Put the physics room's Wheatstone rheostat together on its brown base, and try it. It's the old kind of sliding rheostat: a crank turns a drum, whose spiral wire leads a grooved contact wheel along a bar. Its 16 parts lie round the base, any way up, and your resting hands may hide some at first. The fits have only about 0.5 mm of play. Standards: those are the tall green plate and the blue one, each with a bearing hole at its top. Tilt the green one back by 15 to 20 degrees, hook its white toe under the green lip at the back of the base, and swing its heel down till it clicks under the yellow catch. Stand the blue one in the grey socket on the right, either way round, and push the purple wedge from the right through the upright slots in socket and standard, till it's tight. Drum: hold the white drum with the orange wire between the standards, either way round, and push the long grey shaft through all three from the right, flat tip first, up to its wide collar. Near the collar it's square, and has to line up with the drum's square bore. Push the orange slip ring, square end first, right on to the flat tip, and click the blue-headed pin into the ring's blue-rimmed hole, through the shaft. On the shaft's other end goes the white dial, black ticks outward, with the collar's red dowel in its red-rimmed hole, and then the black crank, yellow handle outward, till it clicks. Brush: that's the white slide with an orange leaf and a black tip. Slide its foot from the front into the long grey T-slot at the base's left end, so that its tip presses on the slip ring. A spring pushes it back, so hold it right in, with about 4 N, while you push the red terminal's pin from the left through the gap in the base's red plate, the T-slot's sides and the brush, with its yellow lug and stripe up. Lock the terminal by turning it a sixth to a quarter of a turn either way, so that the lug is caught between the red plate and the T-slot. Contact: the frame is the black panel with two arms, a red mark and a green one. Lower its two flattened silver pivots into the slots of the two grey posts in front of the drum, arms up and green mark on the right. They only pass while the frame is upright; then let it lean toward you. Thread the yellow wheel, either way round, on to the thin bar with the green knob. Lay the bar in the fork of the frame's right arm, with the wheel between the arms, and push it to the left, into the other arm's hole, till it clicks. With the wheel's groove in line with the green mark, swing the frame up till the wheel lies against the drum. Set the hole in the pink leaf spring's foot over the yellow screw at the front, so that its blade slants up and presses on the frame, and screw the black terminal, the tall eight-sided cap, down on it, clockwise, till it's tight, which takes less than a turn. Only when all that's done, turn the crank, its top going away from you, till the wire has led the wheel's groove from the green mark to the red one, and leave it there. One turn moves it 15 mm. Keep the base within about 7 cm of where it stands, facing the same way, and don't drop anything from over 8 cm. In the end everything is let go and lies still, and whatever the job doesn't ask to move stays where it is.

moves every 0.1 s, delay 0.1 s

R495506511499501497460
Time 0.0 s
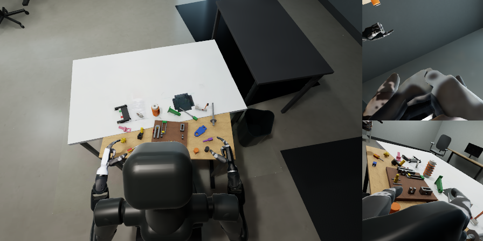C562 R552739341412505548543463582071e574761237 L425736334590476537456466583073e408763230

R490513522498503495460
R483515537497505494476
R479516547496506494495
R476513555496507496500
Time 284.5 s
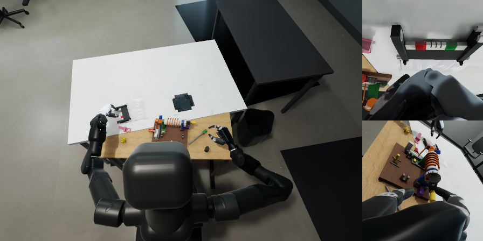C562 R546739362408531523501442581031e618718281 L400763404575562525463507593038e393734309

L507519481490499485500
L504517486493499490500e507511496
L503509494497500494500
L504504498
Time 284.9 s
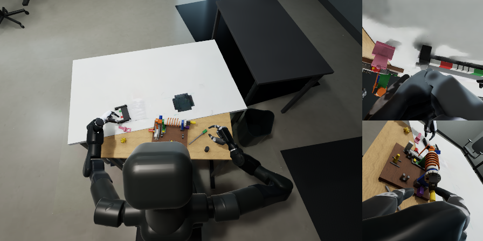C562 R546739362408531523501442581031e618718281 L402769398583551520464523590038e393737307

L503500501
L502499501
L502498501
L502498501
L502499501
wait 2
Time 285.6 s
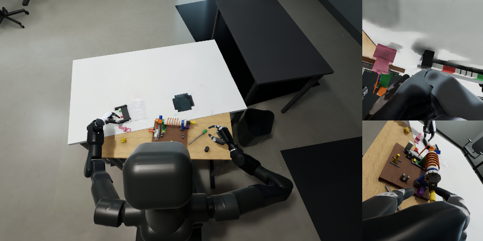C562 R546739362408531523501442581031e618718281 L402770398584551520465523591038e394738307

hold
hold
L499506501500499500486
L498513502500499500486
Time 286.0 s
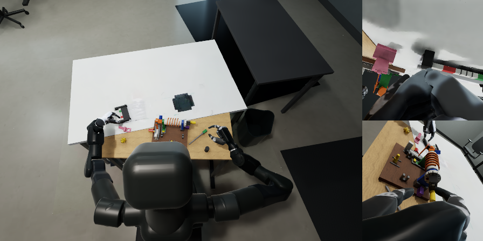C562 R546739362408531523501442581031e618718281 L402770398584551520465523591037e395738307

L500517502500499500493
L501516501
L502513500
L502511500500500499500e511507502
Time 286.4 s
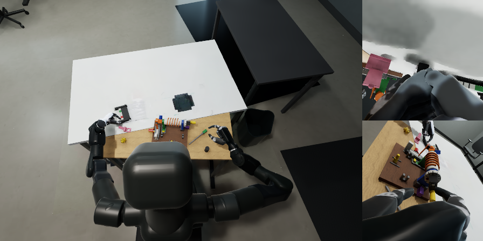C562 R546739362408531523501442581031e618718281 L403775399584550520464523591031e396740307

L501507500e510506502
L504504500
L503503499
L501502499
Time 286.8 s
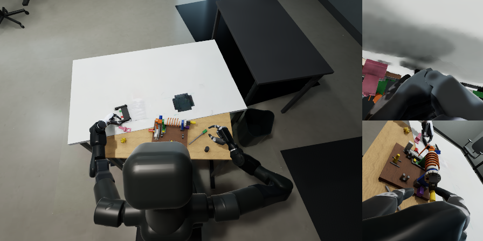C562 R546739362408531523501442581031e618718281 L402776399584550521464522591031e398741308

L501502499
L501502499
L501502499
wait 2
L500501499500500500473
L500501499500500500473
L499500500500500501493
